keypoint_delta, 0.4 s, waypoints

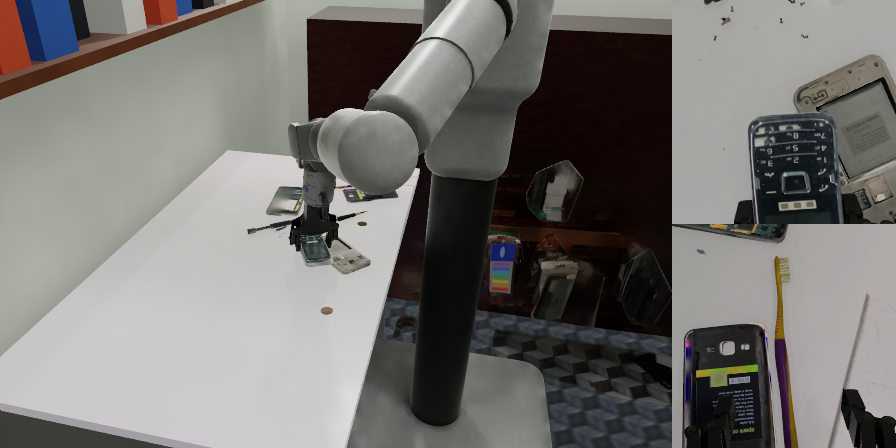R 95 552 1295, -70 70 -10, -13 1 99, 68. L -42 569 935, -8 94 33, 97 0 24, 54. Camera 616, 0 49 87, 100 -1 0

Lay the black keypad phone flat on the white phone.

R500500500498500505500500496 L568516541452500505498501473
